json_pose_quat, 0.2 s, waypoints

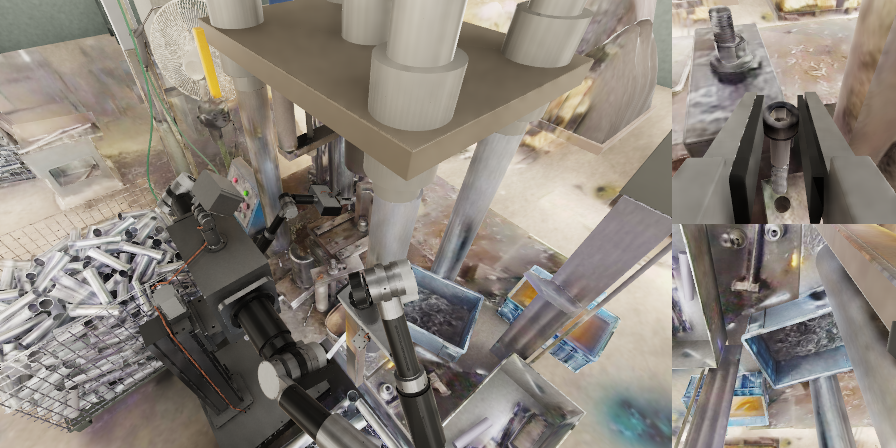R 179 -488 547, 29 1 -96, -1 100 1, 82. L 579 101 297, 90 -22 -37, -23 -97 0, 12. Camera -87 -676 1238, 42 54 -73, 79 -61 0
{"right": {"position": [0.179, -0.488, 0.547], "rotation": [0.145, -0.005, 0.989, 0.005], "gripper": 0.082}, "left": {"position": [0.579, 0.101, 0.297], "rotation": [0.068, 0.823, -0.097, 0.555], "gripper": 0.012}}

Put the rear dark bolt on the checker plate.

{"right": {"rotation": [0.145, -0.005, 0.989, 0.006]}, "left": {"position": [0.579, 0.100, 0.304], "rotation": [0.070, 0.823, -0.095, 0.556], "gripper": 0.000}}
